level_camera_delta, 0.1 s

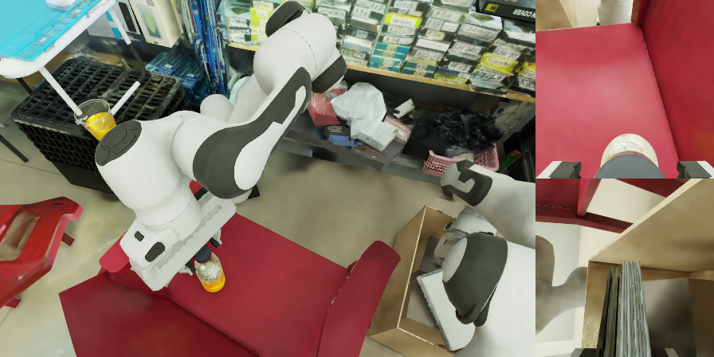R 468 753 199, -52 41 -75, 15 91 39, 25. L -119 551 183, 24 95 -20, -63 -1 -78, 54. Camera 997, 1 84 54, 100 -1 0

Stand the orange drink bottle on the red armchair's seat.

R502500500501499499475 L500500500500500500459
